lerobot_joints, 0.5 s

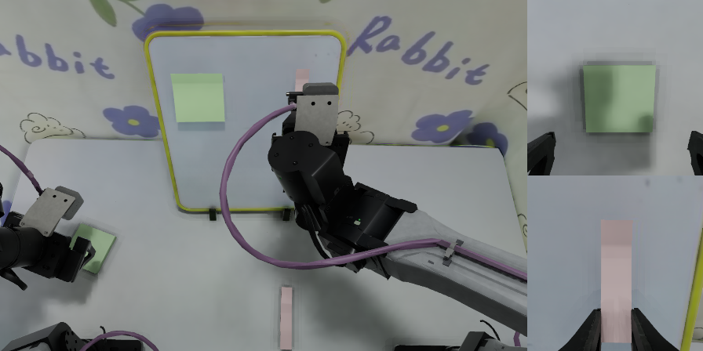R joints 52 90 56 6 45 21, 358 -46 239, 95 6 -32, 6 -100 -2, 18. L joints 21 62 34 -51 10 39, 184 352 85, 24 -9 -97, -32 -95 0, 89. Camera 53 7 728, 38 1 -92, 2 -100 0
{"right_j1.pos": 51.6, "right_j2.pos": 89.6, "right_j3.pos": 56.1, "right_j4.pos": 6.4, "right_j5.pos": 44.8, "right_j6.pos": 21.1, "right_grip.pos": 21, "left_j1.pos": 21.4, "left_j2.pos": 62.0, "left_j3.pos": 34.3, "left_j4.pos": -51.3, "left_j5.pos": 9.5, "left_j6.pos": 39.5, "left_grip.pos": 100}

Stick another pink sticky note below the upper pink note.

{"right_j1.pos": 52.1, "right_j2.pos": 89.4, "right_j3.pos": 56.2, "right_j4.pos": 5.8, "right_j5.pos": 45.5, "right_j6.pos": 21.6, "right_grip.pos": 41, "left_j1.pos": 21.4, "left_j2.pos": 62.0, "left_j3.pos": 34.3, "left_j4.pos": -51.3, "left_j5.pos": 9.5, "left_j6.pos": 39.5, "left_grip.pos": 100}
